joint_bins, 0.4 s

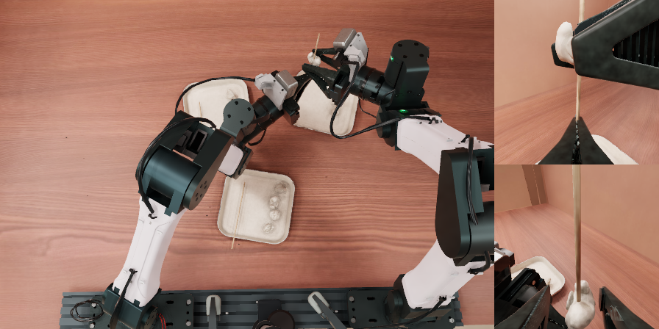R joints 4 107 55 34 -51 -13, 456 -93 184, 55 81 -19, 83 -56 -1, 39. L joints -31 140 64 85 24 -4, 455 -92 127, 58 -80 15, -81 -58 1, 1. Camera 19 28 894, 31 1 -95, -2 -100 -2

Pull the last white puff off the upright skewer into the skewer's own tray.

127 129 128 131 126 129 94 128 128 128 128 128 128 0
